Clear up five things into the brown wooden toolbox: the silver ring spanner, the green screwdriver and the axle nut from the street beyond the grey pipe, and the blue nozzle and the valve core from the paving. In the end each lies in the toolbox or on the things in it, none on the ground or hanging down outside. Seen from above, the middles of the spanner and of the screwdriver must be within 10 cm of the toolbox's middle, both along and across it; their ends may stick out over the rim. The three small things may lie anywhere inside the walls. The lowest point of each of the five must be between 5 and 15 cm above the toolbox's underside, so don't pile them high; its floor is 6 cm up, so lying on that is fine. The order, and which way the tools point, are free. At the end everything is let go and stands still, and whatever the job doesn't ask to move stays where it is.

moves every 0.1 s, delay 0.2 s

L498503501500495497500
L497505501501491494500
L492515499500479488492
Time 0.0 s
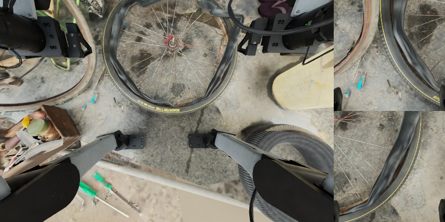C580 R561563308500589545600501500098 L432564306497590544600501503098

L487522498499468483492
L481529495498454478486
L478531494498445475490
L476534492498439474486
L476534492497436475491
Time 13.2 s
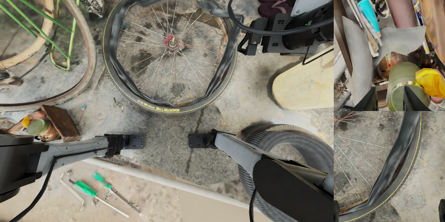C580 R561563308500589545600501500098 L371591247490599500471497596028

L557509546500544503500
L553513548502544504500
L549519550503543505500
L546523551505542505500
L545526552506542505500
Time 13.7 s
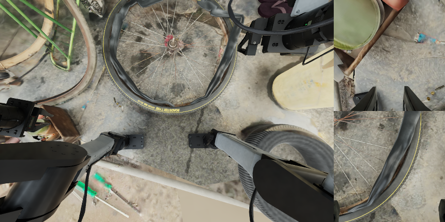C580 R561563308500589545600501500098 L396597264493600503530499596028

L544527553508541504500
L543527552509538504500
L542527552510536504500
L538526548511532504500
L535525546511529503500
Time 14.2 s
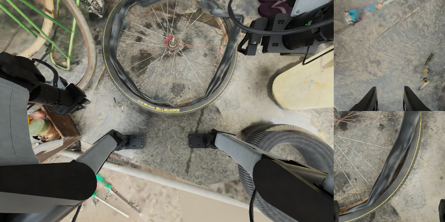C580 R561563308500589545600501500098 L417612281496600508576498565028

L528529529506522500500
L525533514500517498500
L515521506500510499500
L508508507502505500500
L503498510505503501500
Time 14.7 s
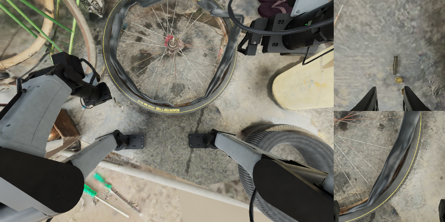C580 R561563308500589545600501500098 L429625287500600507592497540028

L502496509505502500500
L502496507504502500500
L502496506503501500500
L503497505503501500500
L503497505503501500500
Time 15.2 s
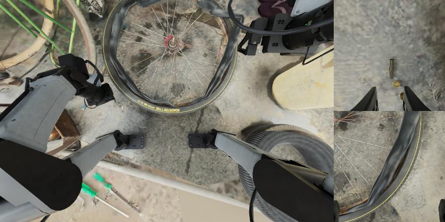C580 R561563308500589545600501500098 L429626289500600509592497538028

L503497505503501500500
L503497505503501500500
L503497505
L502497504
L502497503
L502497503
L502497503
L502497503
L502497503
L502497503
L502497502
L501498501
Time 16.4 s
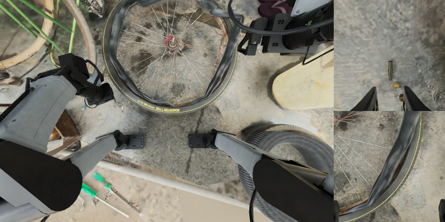C580 R561563308500589545600501500098 L429625289500599511593496537028

hold
hold
hold
L498505505502501501500
L496510509505502502500
L496518508504503502500
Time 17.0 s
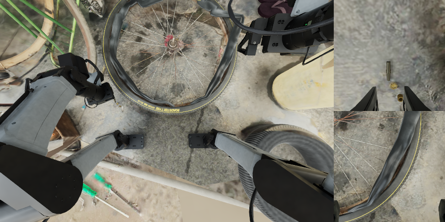C580 R561563308500589545600501500098 L430625290500599512593496537028

L497523505503503501500
L498522502501503501500
L499520500499502500500
L499515501
L499512501
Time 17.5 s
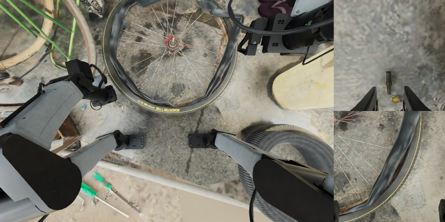C580 R561563308500589545600501500098 L430633290499599514594496534028

L500511499499501500500
L500511497498501500500
L500509497
L500506498
L500505498
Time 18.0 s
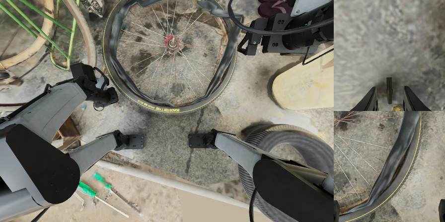C580 R561563308500589545600501500098 L430636289499599514594496534028

L500505498
L500505498
L500505498
L500505498
L500505498
L500505498498501500473
L500506498498501500473
L500505498498501499490
L500505498
L500505498
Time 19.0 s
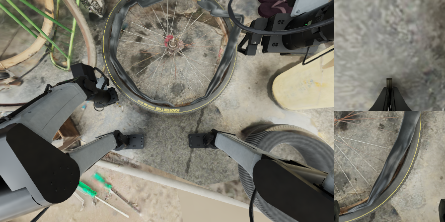C580 R561563308500589545600501500098 L430636289499599514594496534005

L500505498
L500505498
L500505498
L501505498
L501505498
L504499488493501498496
L508492478489501496496
L505473472487498496496
L501454470488494496496
L486440473493485498496
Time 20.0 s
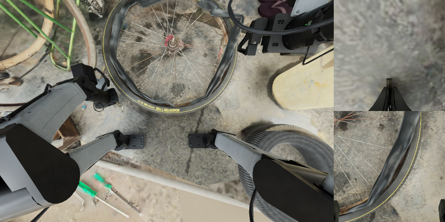C580 R561563308500589545600501500098 L431634285502600507594496534005

L474439468495476499496
L466447460494468499496
L464453458495465499496
L461457458496463499496
L458459459498462499496
